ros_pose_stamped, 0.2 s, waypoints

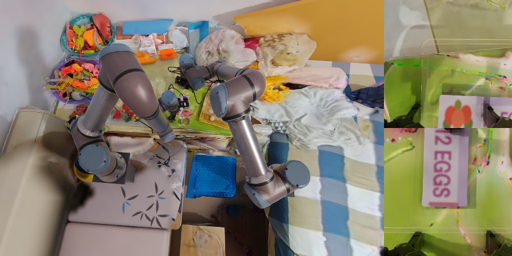R 572 84 37, 0 1 -100, 30 95 1, 88. L 390 135 46, 17 -5 -98, 95 -26 18, 87. Camera -154 8 1295, 34 2 -94, 7 -100 1
right_pose: {position: {x: 0.5721, y: 0.0840, z: 0.0366}, orientation: {x: 0.152, y: 0.988, z: 0.003, w: 0.000}}
right_gripper: {position: 0.0876}
left_pose: {position: {x: 0.3902, y: 0.1353, z: 0.0458}, orientation: {x: 0.792, y: 0.604, z: 0.053, w: 0.071}}
left_gripper: {position: 0.0871}

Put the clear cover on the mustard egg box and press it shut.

right_pose: {position: {x: 0.5679, y: 0.0848, z: 0.0448}, orientation: {x: 0.151, y: 0.988, z: 0.001, w: -0.002}}
left_pose: {position: {x: 0.3915, y: 0.1362, z: 0.0528}, orientation: {x: 0.791, y: 0.605, z: 0.054, w: 0.071}}
left_gripper: {position: 0.0876}
